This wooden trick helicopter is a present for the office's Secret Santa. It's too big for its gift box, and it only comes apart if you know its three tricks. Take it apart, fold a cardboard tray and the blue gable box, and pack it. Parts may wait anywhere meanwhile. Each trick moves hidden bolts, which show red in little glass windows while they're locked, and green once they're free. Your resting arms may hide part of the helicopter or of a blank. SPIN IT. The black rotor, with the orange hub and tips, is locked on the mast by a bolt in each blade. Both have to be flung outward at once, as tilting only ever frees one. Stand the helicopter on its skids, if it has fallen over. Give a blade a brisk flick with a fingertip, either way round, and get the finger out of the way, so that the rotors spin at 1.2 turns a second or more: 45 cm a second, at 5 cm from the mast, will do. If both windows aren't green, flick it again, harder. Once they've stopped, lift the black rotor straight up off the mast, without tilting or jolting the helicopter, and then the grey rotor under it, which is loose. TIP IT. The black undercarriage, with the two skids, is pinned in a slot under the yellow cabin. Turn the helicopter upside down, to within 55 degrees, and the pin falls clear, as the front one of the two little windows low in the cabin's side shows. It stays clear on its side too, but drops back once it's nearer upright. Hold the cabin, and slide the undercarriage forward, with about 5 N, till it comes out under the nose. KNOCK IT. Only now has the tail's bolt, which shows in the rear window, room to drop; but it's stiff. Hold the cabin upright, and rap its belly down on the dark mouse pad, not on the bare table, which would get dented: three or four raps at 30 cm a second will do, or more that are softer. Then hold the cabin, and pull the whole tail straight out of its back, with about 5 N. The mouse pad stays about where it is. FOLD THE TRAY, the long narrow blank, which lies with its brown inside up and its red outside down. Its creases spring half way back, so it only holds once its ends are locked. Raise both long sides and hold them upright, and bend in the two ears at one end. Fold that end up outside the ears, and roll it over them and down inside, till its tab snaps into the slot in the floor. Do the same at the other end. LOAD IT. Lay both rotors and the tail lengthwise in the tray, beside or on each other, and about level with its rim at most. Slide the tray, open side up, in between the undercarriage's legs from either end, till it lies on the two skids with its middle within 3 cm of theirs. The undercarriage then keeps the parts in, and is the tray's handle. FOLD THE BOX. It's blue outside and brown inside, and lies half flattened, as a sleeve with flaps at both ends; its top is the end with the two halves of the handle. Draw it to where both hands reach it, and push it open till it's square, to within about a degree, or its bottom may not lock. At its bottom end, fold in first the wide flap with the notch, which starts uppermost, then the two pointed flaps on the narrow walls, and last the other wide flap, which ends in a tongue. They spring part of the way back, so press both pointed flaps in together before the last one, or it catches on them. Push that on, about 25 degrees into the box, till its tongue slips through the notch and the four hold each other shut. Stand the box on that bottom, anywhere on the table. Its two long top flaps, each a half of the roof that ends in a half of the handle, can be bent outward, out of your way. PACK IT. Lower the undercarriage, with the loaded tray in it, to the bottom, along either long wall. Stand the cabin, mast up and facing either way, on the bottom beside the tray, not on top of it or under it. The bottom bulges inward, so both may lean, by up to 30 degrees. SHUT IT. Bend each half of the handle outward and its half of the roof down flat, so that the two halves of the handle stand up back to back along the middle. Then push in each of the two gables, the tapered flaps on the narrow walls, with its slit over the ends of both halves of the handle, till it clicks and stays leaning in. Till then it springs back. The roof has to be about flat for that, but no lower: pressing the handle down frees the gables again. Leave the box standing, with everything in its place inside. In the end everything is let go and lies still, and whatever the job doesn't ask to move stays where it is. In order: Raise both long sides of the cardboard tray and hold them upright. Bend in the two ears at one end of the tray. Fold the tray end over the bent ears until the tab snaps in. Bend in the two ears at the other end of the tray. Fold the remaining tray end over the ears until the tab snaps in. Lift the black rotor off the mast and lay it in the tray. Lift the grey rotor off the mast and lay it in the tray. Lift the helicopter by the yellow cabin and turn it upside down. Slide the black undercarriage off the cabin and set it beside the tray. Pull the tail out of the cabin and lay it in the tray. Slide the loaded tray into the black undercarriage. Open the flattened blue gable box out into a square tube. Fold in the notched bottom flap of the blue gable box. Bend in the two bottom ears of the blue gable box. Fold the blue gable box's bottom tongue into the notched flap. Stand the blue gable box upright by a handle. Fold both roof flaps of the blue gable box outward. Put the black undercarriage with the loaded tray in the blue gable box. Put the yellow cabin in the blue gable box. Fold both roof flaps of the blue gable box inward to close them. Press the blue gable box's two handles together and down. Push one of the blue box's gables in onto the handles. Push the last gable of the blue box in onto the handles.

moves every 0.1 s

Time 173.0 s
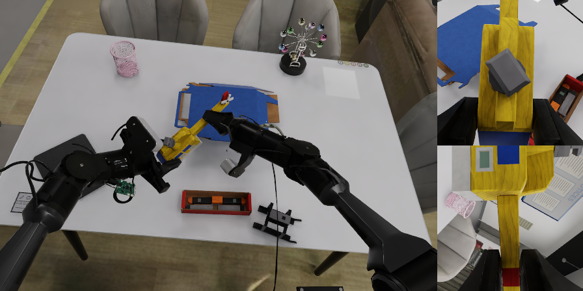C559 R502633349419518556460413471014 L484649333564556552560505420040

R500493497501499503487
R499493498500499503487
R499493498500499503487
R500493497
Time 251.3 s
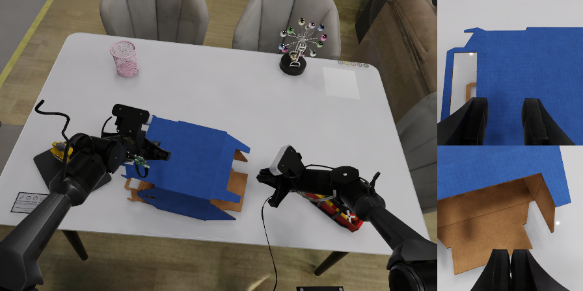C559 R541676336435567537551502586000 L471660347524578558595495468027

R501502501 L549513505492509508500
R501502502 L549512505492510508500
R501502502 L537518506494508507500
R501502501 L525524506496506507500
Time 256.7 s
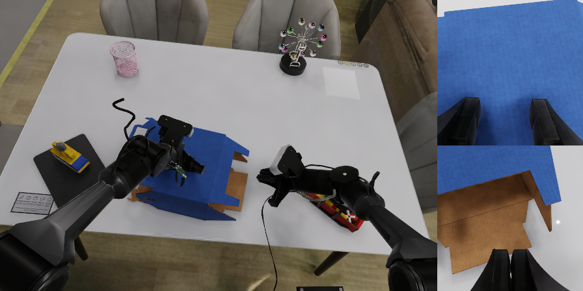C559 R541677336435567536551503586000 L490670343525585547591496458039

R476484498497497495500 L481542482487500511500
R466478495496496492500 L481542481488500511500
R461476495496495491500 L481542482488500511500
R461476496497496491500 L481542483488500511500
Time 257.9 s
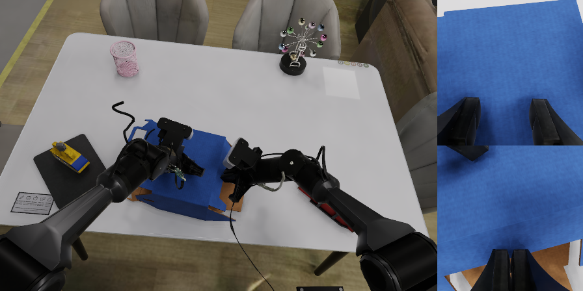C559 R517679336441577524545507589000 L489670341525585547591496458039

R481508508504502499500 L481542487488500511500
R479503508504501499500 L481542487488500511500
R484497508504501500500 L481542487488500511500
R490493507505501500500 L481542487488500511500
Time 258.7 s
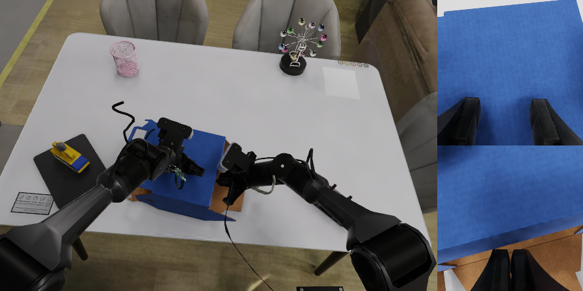C559 R515684335441578522545508589000 L489670341525585547591496458039

R517492503506501500500 L481542487488500511500
R509491503505501500500 L481542487488500511500
R504491504505501500500 L481542487488500511500
R503491504505501500500 L481542487488500511500
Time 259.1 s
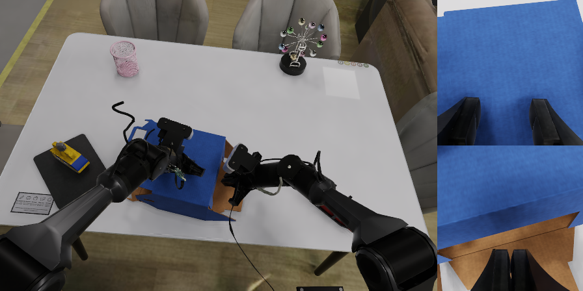C559 R518684335441577524545507589000 L489670341525585547591496458039

R503492504504501500500 L481542487488500511500
R503492504504501500500 L481542487488500511500
R503492504504501500500 L481542487488500511500
R503492504504501499500 L481542487488500511500
R502492503504501499500 L481542487488500511500
R502492503504501499500 L481542487488500511500
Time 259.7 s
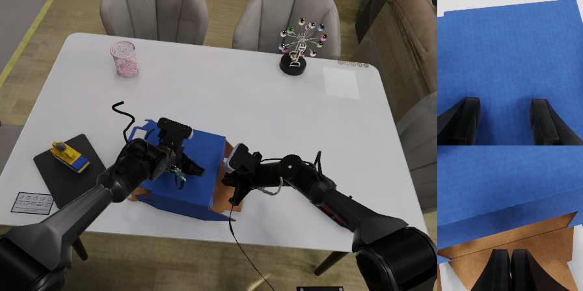C559 R518684336441577524546507589000 L489670341525585547591496458039

R502492503504500499500 L481542487488500511500
R502492503505500499500 L481542487488500511500
R502492503505500499500 L481542487488500511500
R502492503505500499500 L481542487488500511500
R502492503505500499500 L481542487488500511500
R502492503505500499500 L481542487488500511500
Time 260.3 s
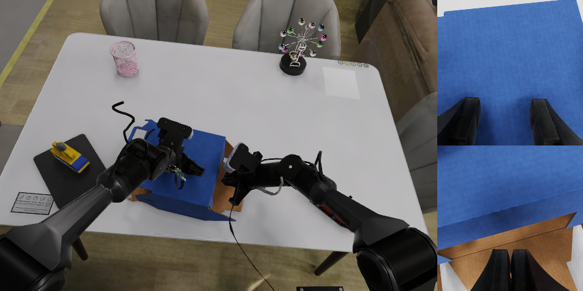C559 R519683336441577525546507589000 L489670341525585547591496458039

R502494503504500499500 L481542487488500511500
R502497502 L481542487488500511500
L481542487488500511500
L481542487488500511500
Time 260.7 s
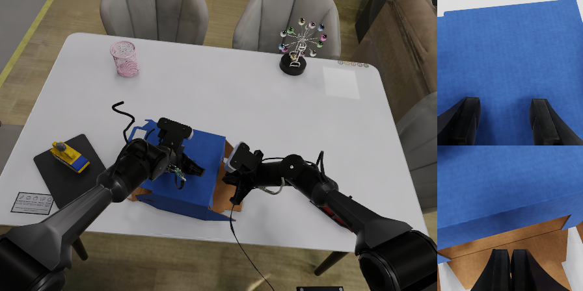C559 R519682336441577526545504589000 L489670341525585547591496458039

L481542487488500511500
R507501496501498499540 L481542487488500511500
R513503491501495498540 L481542487488500511500
R526505480501490497540 L481542487488500511500
R536507473501487496540 L481542487488500511500
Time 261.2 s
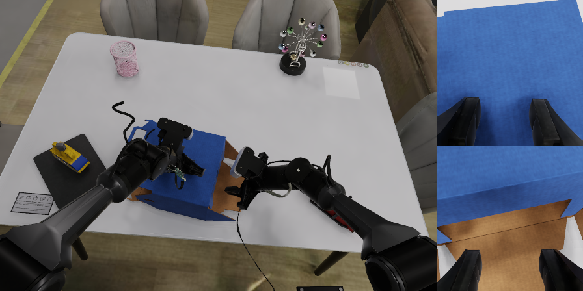C559 R523683334442577526542501591045 L489670341525585547591496458039

R537511464500485495540 L481542487488500511500
R535514460499485495528 L481542487488500511500
R519522456497489494512 L481542487488500511500
R506530452496493494500 L481542487488500511500
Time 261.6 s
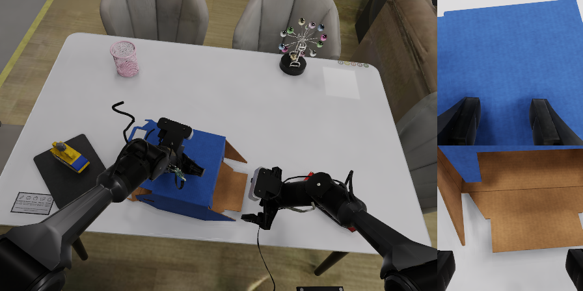C559 R534687320445581518528497596089 L489670341525585547591496458039

R489529464496496495500 L481542487488500511500
R479524479497498497500 L481542487488500511500
R471516496 L481542487488500511500
R468515503496501501500 L481542487488500511500
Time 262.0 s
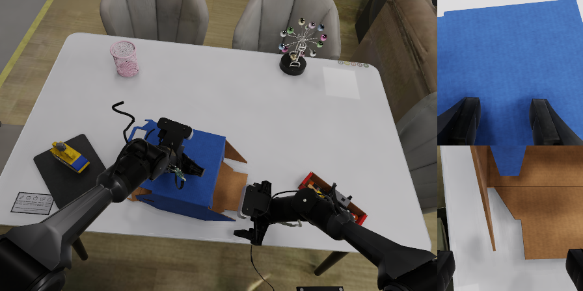C559 R528692314447583517524496597089 L489670341525585547591496458039

R477511514496501502500 L481542487488500511500
R486507523497501503500 L481542487488500511500
R494505528498501503500 L481542487488500511500
R498505529497500504500 L481542487488500511500
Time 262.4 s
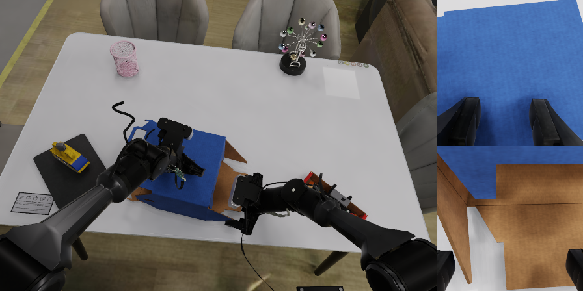C559 R524694322446582518526496597089 L489670341525585547591496458039

R496504526497499505500 L481542487488500511500
R492503524497499506500 L481542487488500511500
R490503524498499507500 L481542487488500511500
R489502524498499507500 L481542487488500511500
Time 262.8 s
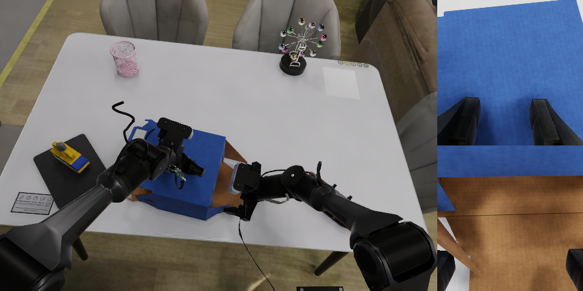C559 R523695331442579518525497597089 L489670341525585547591496458039

R483501524498499508500 L481542487488500511500
R476500524499500508500 L481542487488500511500
R470499519498500507500 L481542487488500511500
R467498514498500505500 L481542487488500511500
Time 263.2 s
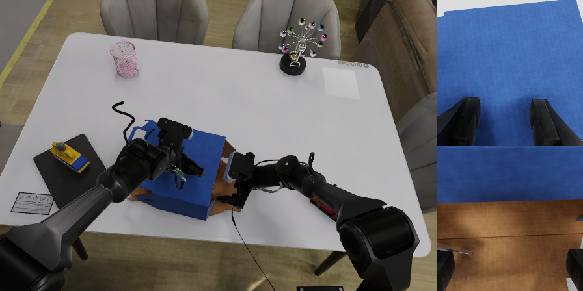C559 R517696339438576519525497597089 L489670341525585547591496458039

R474497506497499503500 L481542487488500511500
R484497502497500503500 L481542487488500511500
R513498496498500502500 L481542487488500511500
R537498492 L481542487488500511500
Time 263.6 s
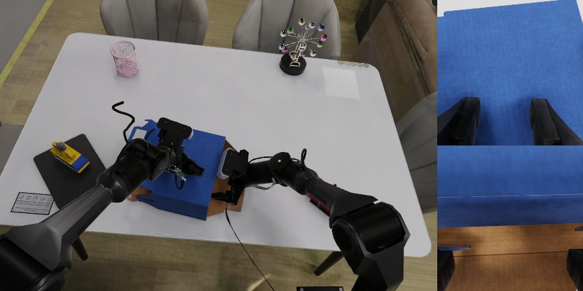C559 R516696340438576519526497597089 L489670341525585547591496458039

R555498488 L481542487488500511500
R560496486498499503500 L481542487488500511500
R547495500498498503500 L481542487488500511500
R532496515498497503500 L481542487488500511500
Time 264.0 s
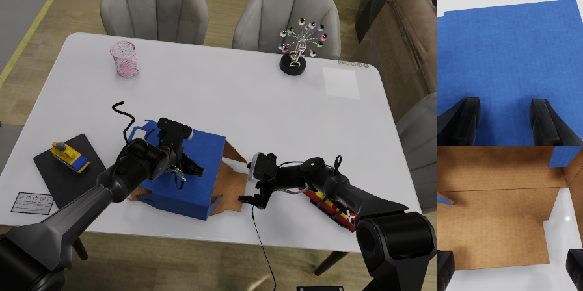C559 R535696340438576521528496596089 L489670341525585547591496458039

R523496525497497503500 L481542487488500511500
R521498529497497503500 L481542487488500511500
R503500522495498503500 L481542487488500511500
R484500514495498503500 L481542487488500511500
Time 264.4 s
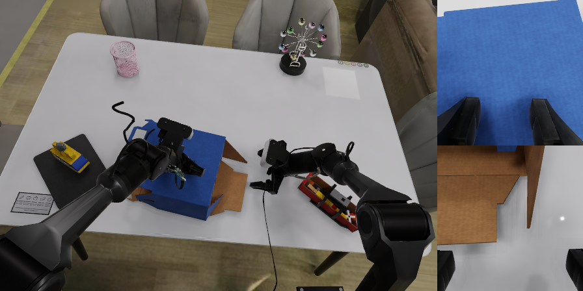C559 R542695350439576521527495596089 L489670341525585547591496458039

R470499508495498503500 L481542487488500511500
R464499506496498504500 L481542487488500511500
R470499494496498503500 L481542487488500511500
R477499483497499503500 L481542487488500511500
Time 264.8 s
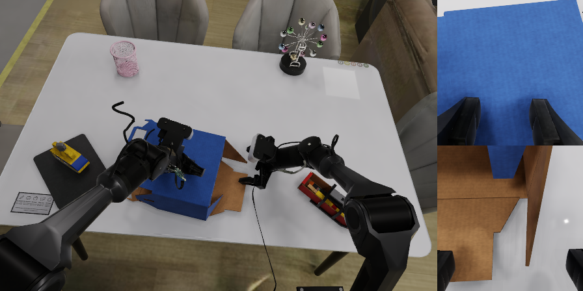C559 R534696352438576519525497597089 L489670341525585547591496458039

R482498476497500503500 L481542487488500511500
R483496472498500503500 L481542487488500511500
R484494470499499503500 L481542487488500511500
R486494469499499503500 L481542487488500511500
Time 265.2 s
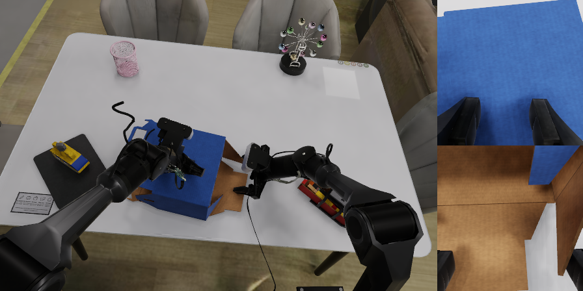C559 R530696344438576518526498597089 L489670341525585547591496458039

R488495467498499503500 L481542487488500511500
R488496466498499503500 L481542487488500511500
R482496477498499503500 L481542487488500511500
R475497488498499503500 L481542487488500511500
